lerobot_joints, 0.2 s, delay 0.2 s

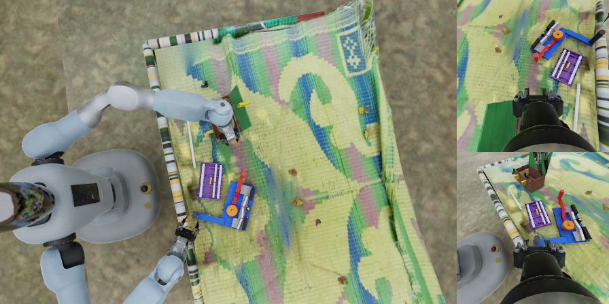R joints 75 18 -119 116 73 -35 -22, 421 -214 119, 25 43 -86, 83 -55 -3, 55. L joints -41 -72 88 -43 -51 24 63, 691 99 122, 11 -31 -94, -98 -17 -6, 40. Camera 634 -57 1429, 2 9 -100, 97 -22 0
{"right_j1.pos": 75.0, "right_j2.pos": 17.6, "right_j3.pos": -119.4, "right_j4.pos": 116.3, "right_j5.pos": 72.6, "right_j6.pos": -34.6, "right_j7.pos": -22.4, "right_grip.pos": 53, "left_j1.pos": -40.8, "left_j2.pos": -71.8, "left_j3.pos": 87.8, "left_j4.pos": -43.1, "left_j5.pos": -50.7, "left_j6.pos": 23.5, "left_j7.pos": 63.5, "left_grip.pos": 39}

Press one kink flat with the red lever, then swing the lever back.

{"right_j1.pos": 77.7, "right_j2.pos": 19.0, "right_j3.pos": -122.8, "right_j4.pos": 116.3, "right_j5.pos": 73.6, "right_j6.pos": -33.4, "right_j7.pos": -21.9, "right_grip.pos": 53, "left_j1.pos": -33.0, "left_j2.pos": -70.9, "left_j3.pos": 75.0, "left_j4.pos": -48.5, "left_j5.pos": -64.7, "left_j6.pos": 29.8, "left_j7.pos": 45.9, "left_grip.pos": 47}
